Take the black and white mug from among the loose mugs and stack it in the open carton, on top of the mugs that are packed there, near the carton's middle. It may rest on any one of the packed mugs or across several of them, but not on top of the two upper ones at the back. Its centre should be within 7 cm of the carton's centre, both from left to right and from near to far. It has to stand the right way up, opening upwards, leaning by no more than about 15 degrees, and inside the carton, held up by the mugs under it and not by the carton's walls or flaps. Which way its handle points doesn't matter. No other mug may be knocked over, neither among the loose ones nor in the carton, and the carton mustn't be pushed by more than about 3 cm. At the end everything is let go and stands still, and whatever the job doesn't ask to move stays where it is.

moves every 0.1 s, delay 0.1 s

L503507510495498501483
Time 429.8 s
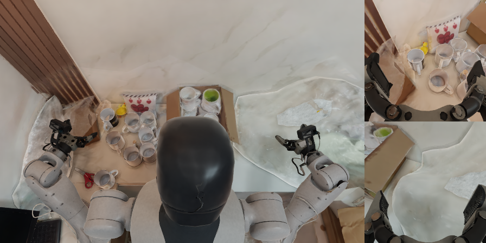C565 R611735351462526589592500539121e589759245 L394732352538527589592500461121e413754246

L505513520489497503483
L514522537483497505471e472489513
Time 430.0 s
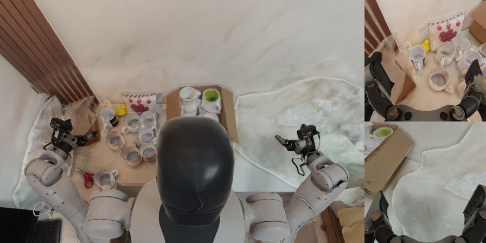C565 R611735351462526589592500539121e589759245 L393734355535533588593499464110e412753248

L517531550479495506480e464484522
L521540553476495506471
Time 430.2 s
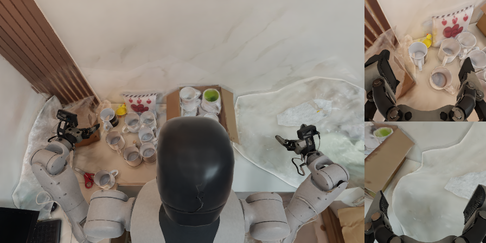C565 R611735351462526589592500539121e589759245 L395739363529546584595497469093e406751252

L521542553474495506481
L520545550473495507472e466469558
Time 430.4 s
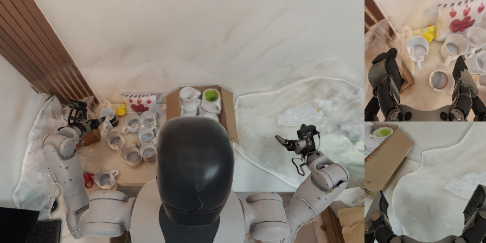C565 R611735351462526589592500539121e589759245 L398748374522562575597496475075e400748261

L518548548473494507481e474465564
L511552536474495508485
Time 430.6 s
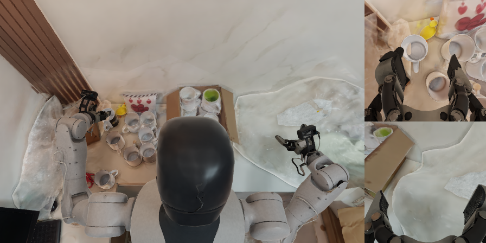C565 R611735351462526589592500539121e589759245 L402758384516576563598496481058e395742273

L510551528476495507494
L507537516482495504500
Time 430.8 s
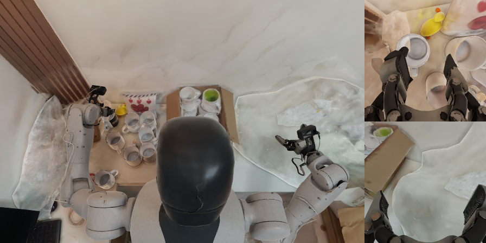C565 R611735351462526589592500539121e589759245 L404769390508588548599499486050e394738285

L506525507486497503500e502482529
L501512503493498502500e495485514
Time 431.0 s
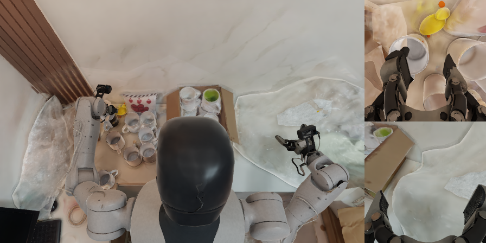C565 R611735351462526589592500539121e589759245 L406776393505593537599499490049e397736293

L498503501498500502500
hold
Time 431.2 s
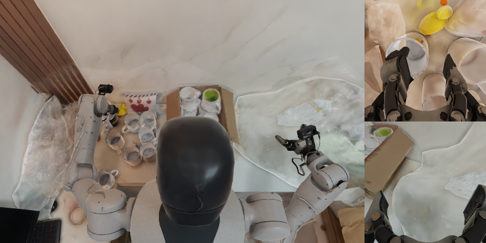C565 R611735351462526589592500539121e589759245 L405778393503594533600500490049e396733295

hold
hold
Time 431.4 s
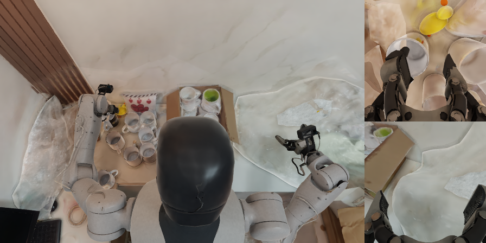C565 R611735351462526589592500539121e589759245 L405778393503594533600501490049e396733295

L498508499
L496515499
L497523498
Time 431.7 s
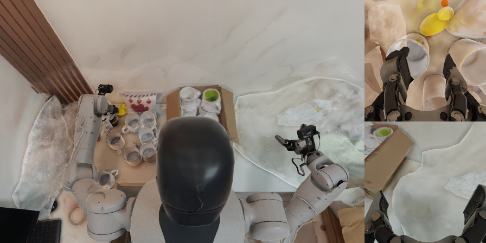C565 R611735351462526589592500539121e589759245 L405779394503594534600501491049e396733295

L499526498e495497497
L501525498e494496498
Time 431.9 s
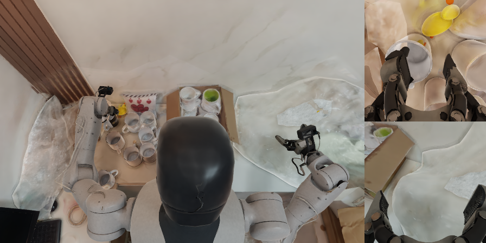C565 R611735351462526589592500539121e589759245 L405784394503594534600500491049e396733294

L497521497
L500514499
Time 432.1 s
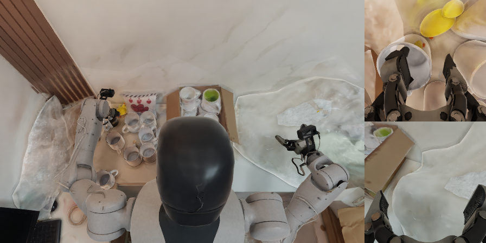C565 R611735351462526589592500539121e589759245 L404788394503594534600501491049e395733294

L501511498
L501507499499501500460
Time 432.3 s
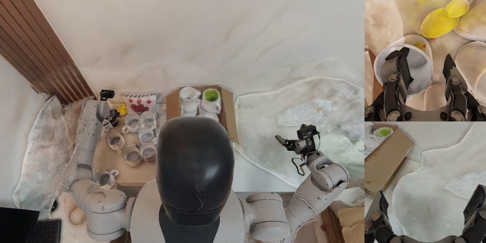C565 R611735351462526589592500539121e589759245 L404791393502594533600501491049e395733294

L501505499499501500460e496495501
L501502500500500500465e496495501
